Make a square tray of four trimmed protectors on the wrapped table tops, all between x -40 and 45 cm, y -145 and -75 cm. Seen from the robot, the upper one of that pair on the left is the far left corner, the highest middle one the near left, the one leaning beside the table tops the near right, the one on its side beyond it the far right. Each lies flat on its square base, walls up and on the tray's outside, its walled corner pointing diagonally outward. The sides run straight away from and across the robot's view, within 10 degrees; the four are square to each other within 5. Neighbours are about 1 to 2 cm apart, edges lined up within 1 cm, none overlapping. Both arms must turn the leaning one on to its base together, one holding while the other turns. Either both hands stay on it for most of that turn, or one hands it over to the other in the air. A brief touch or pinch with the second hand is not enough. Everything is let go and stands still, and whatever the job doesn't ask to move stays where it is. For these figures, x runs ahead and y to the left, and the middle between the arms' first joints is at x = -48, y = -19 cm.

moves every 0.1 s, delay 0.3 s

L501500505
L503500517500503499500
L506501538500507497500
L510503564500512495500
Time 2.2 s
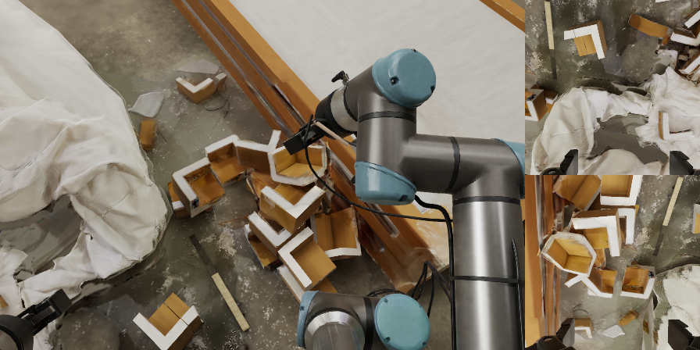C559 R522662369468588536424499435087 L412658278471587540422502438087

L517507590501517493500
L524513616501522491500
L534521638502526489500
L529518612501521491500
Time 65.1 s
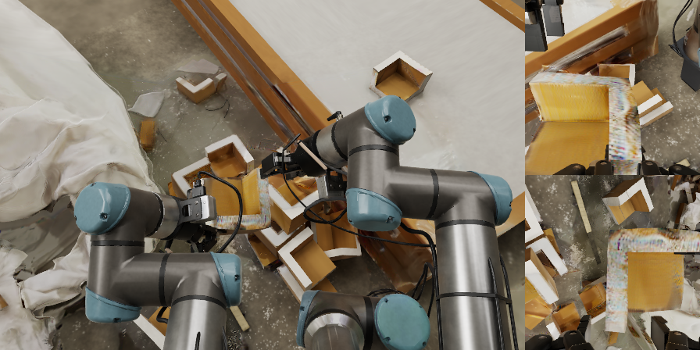C559 R507681355447583518416451477060 L480694333545585528512525404021

R500502495
R500502497
R500502498
hold
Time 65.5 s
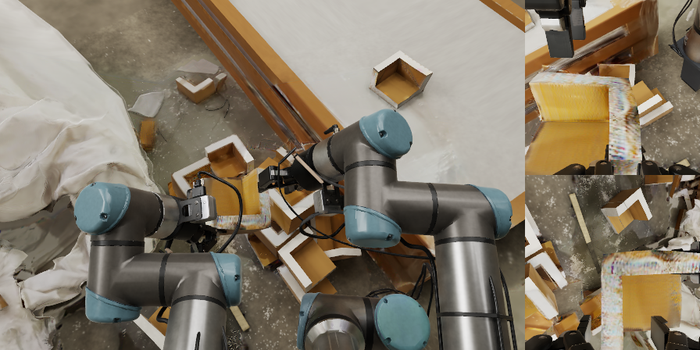C559 R506683349448584517415452479060 L480694333545585528512525404021

hold
hold
hold
hold
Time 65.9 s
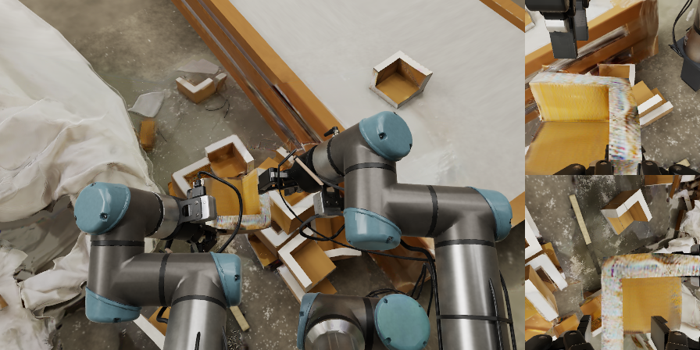C559 R506683348448584517415452479060 L480694333545585528512525404021

R497505502
R495510503500499502500
R492515505501499503500
R493514505501499503500
R491516505501499503500
R491517505
R489518505501499502500
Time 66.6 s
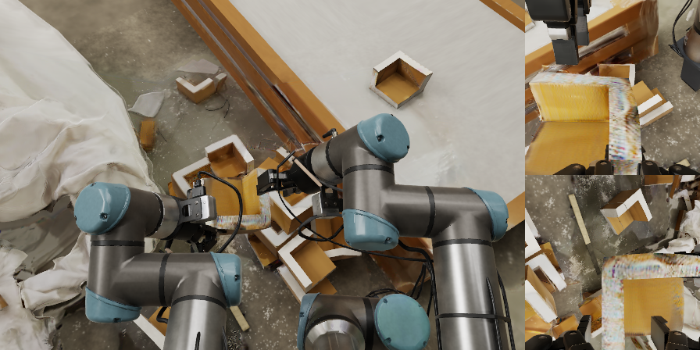C559 R505686349447583517416450479060 L480694333545585528512525404021

R489520505501499502500
R491515504
R490516504
R489516504
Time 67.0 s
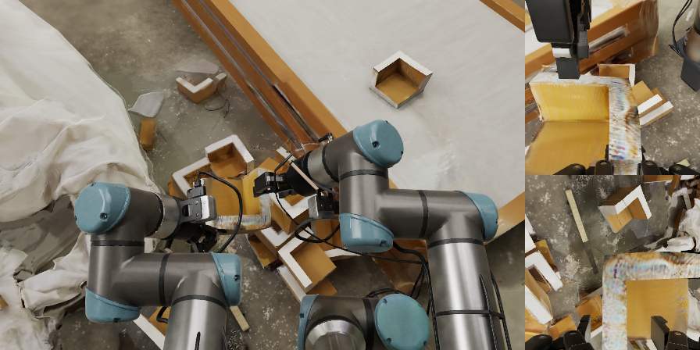C559 R503690350445582517417449477060 L480694333545585528512525404021

R488517505
R487518505
R490515504
R490515504
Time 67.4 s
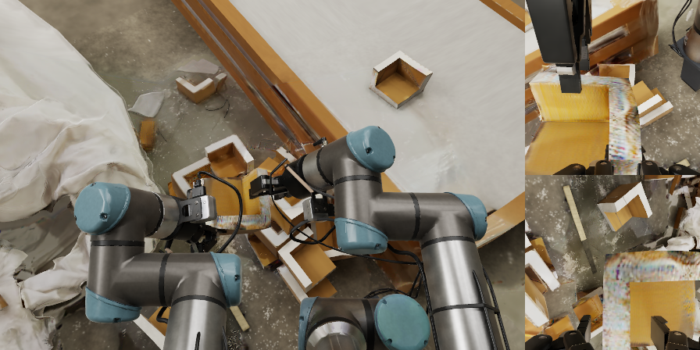C559 R501693351444581517417449477060 L480694333545585528512525404021

R490515503
R492512503
R492511502
R493510502
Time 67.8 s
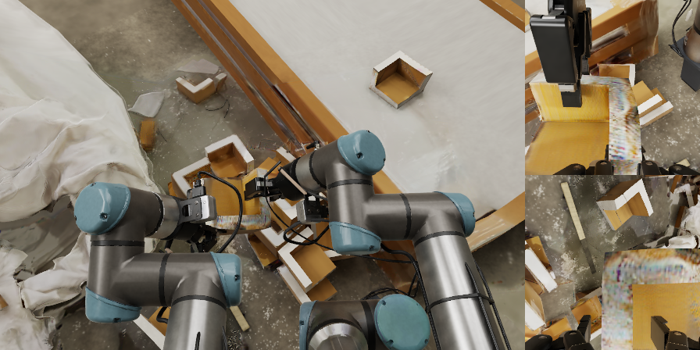C559 R498697352444581517418448477060 L480694333545585528512525404021

R494508502500500501460
R496505502500500501460
R498503501500500500460
R498501501
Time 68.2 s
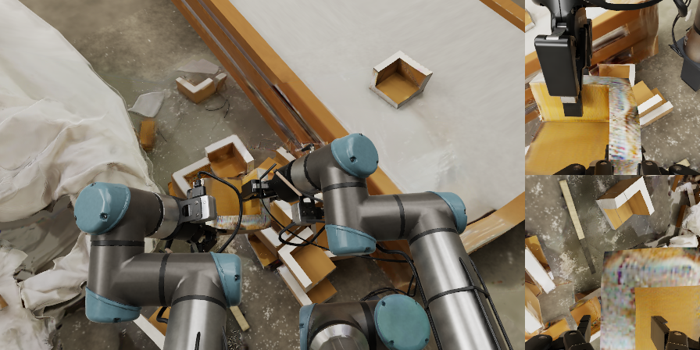C559 R496700352444581517418448477060 L480694333545585528512525404021

R499501500500500500460
R499500500500500500467
R498499499500500501478
R498499499500500501479
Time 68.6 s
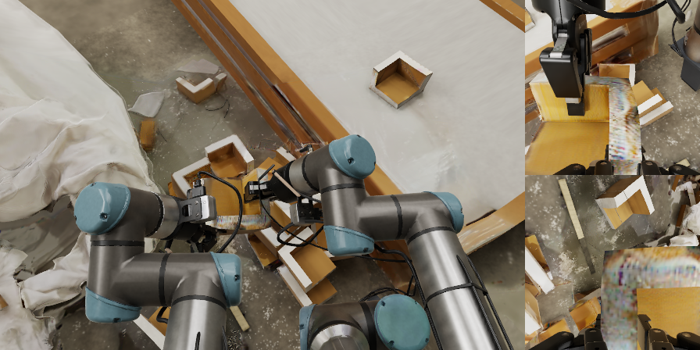C559 R496701353444581517417449477028 L480694333545585528512525404021

R498499499500500501480
R498499499
R498499499
R498499498
R498498498
R498497498499497497490 L502499498499498496490
R498495497499495494490 L503499496499495493490
R498492496498491488490 L504498493498492487490
R497490495497489484490 L505498491497489483490
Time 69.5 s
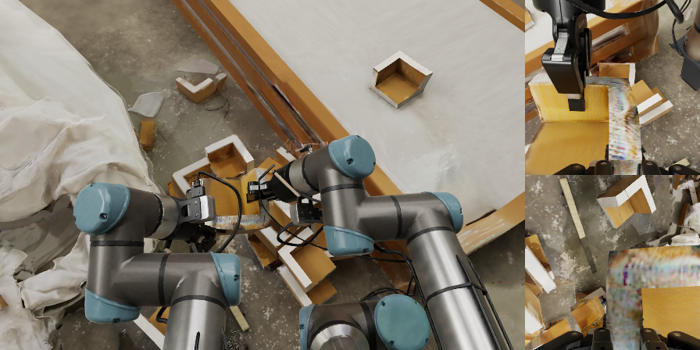C559 R496702353445581518417449477021 L479694332545585528512525404021

R497491495497489485490 L505498492498490484490
R497491495497489484490 L505497491497489483490
R497491495497489484490 L505497492498489483490
R496491495497489485490 L505497492498489484490
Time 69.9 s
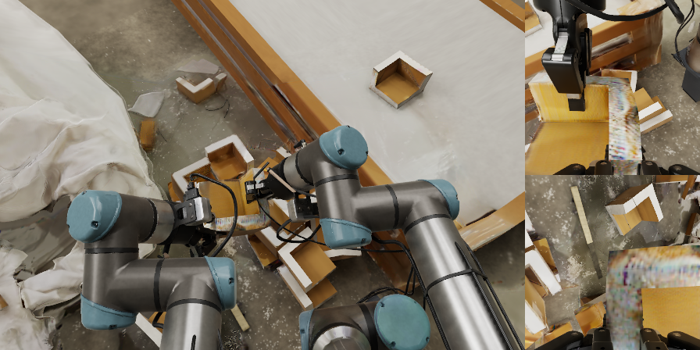C559 R496700352453587512414457472021 L480694331551581530522521405021

R497492496498491488490 L505497494498492487490
R496493496498491488490 L504497494498492488490
R496493496498492489490 L504497494499493488490
R496493495498492489490 L504497494499493488490
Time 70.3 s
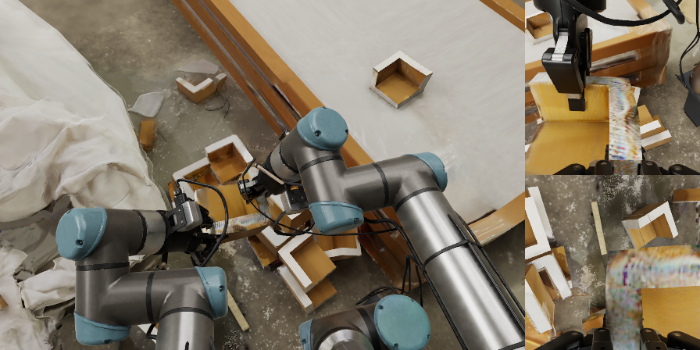C559 R495699352462592507412467466021 L481693329558575533531517407021

R496493495498492490490 L504497494499493488490
R497494496498493491490 L504497495499494490490
R497495496498493491490 L504497496499494491490
R497495496498494492490 L504497496499495491490
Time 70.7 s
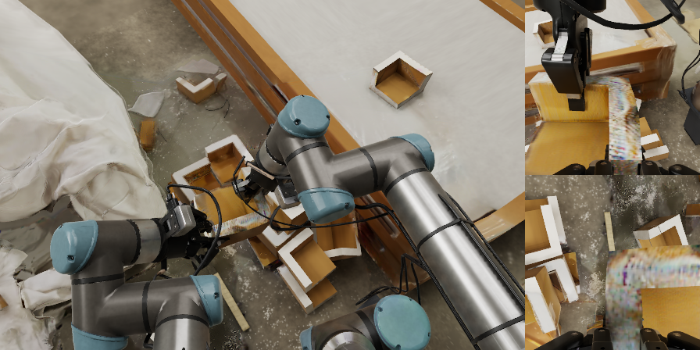C559 R495697351472596503411476460021 L481693327563569536540511409021

R497495496498494492490 L503497496499495492490
R497496496498494493490 L503497496499495492490
R497496496498495493490 L503497497499495492490
R497496496498495493490 L503498497499495492490
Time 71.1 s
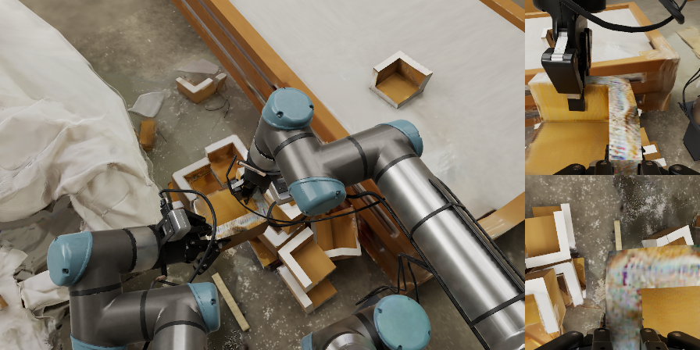C559 R495696351479598501412481456021 L482693326566565538544507411021

R497496496499495493490 L503498497499495492490
R497497497499496495490 L503498498500496494490
R497497497499496495490 L502498498500496494490
R497497496499496495490 L502498498500497494490
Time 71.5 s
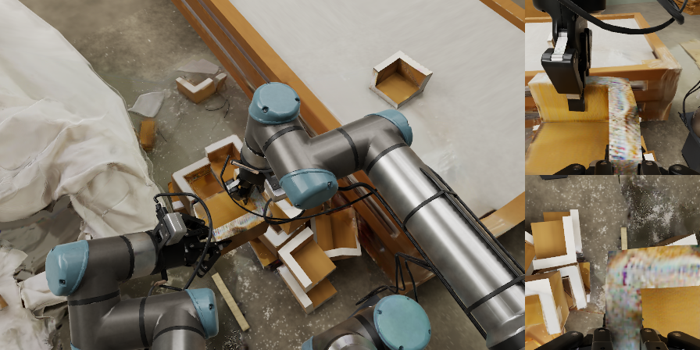C559 R494696350485599499413486453021 L482692325568561540549503413021

R497497496498495494490 L502498497500496494490
R497496496498495494490 L503498497499496493490
R497497496498496495490 L502498498499497494490
R498498497499497496490 L502498499500498496490
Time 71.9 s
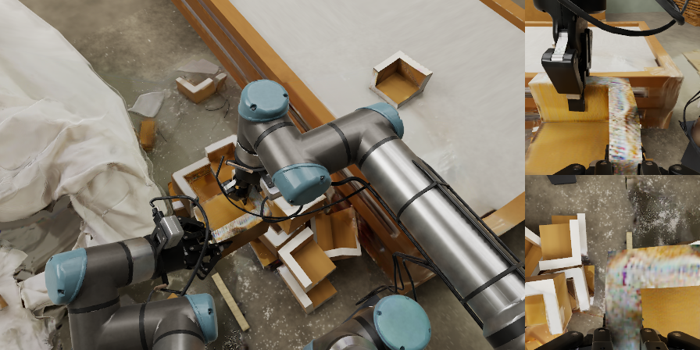C559 R494695350490600498414491450021 L483692325570557543552500415021

R498498497 L501498499
R498499498 L501499500
R498499498
R499499498
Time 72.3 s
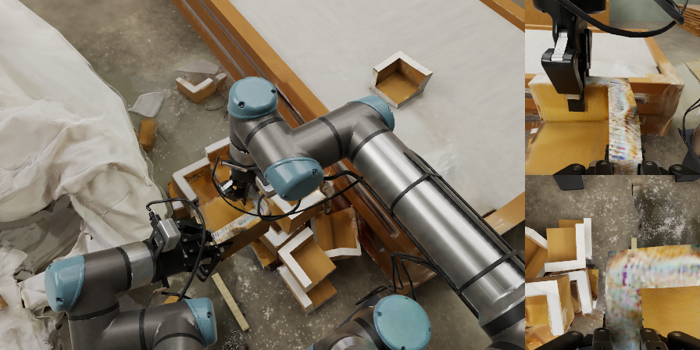C559 R493694349495600497415494447021 L483692324571554544554497416021

R499499498
R499499498
R499499498
R499499498 L501499500500500500514
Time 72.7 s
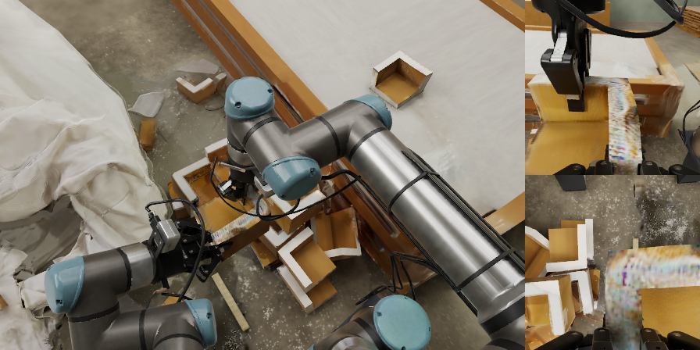C559 R493694349496600497416495447021 L483692324571554545555497416021

R499499498
R499499498 L501499500500500500505
R499499498 L501499500500500500505
L501498500500500500505
L500498500500500500494
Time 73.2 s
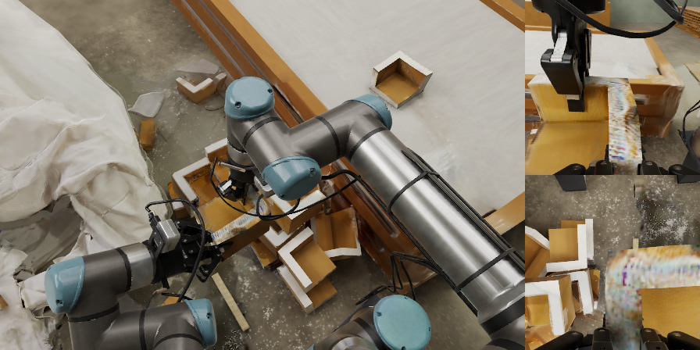C559 R493694349496600497416495447021 L483692324572554545555497416022

L500499500500500500509
L500499501500500500511
L500499500500500500523
L500500500500500500522
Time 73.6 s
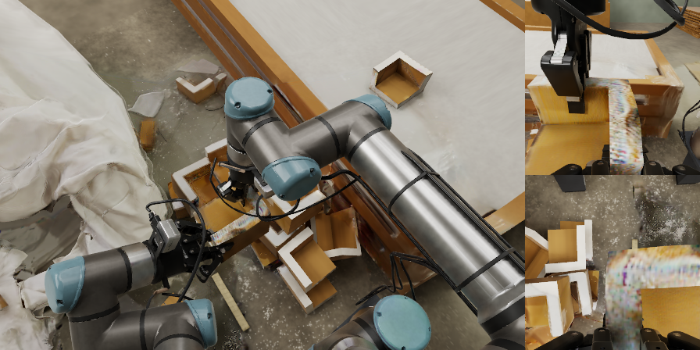C559 R493694349496600497416495447021 L483692324572554544555497416027

L495493497500500500524
L490486494500500500522
L481472488500500500512
L474461483500500500509
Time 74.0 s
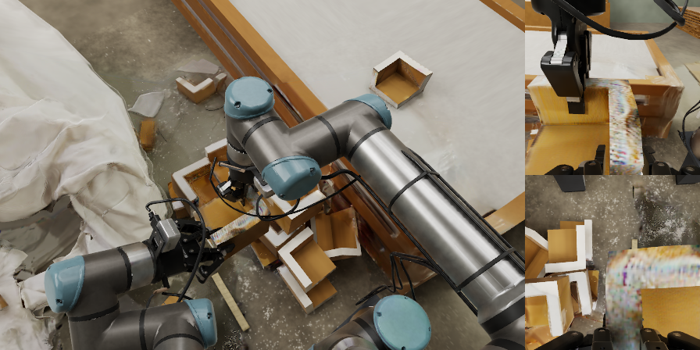C559 R493694349495600497416494447021 L483691324572554544554497416042

L470452475501503503500
L469446468502505507500
L469442460503509512500
L470440454503511516500
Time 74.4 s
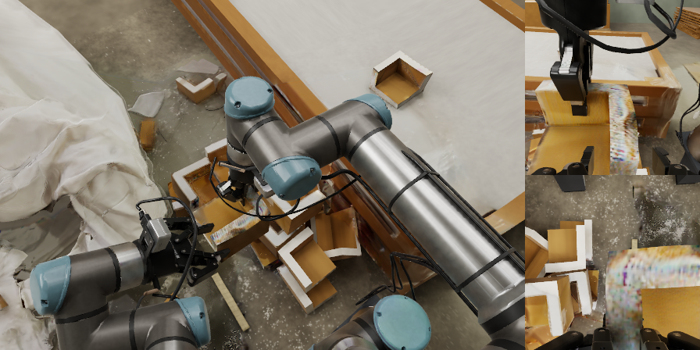C559 R493694349495600497416494447021 L480686322571554544554497416059

L471439449504513518500
L471439446504515520500
L479454458503512515500
L486469470502508511500
